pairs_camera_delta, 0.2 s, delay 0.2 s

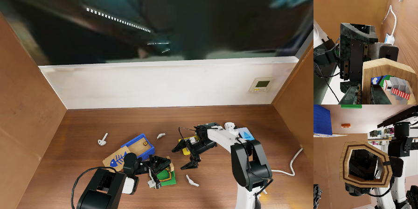R 110 265 737, -88 47 0, 34 63 -70, 87. L 56 282 720, 99 -12 10, 3 76 65, 8. Camera 882, -3 -69 -72

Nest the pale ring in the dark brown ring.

R: position x=-11 y=+6 z=-1 rotation rx=+0.1 ry=+0.5 rz=+0.5 grip=+1 | L: position x=+0 y=+0 z=+0 rotation rx=+0.1 ry=+0.0 rz=+0.0 grip=-8
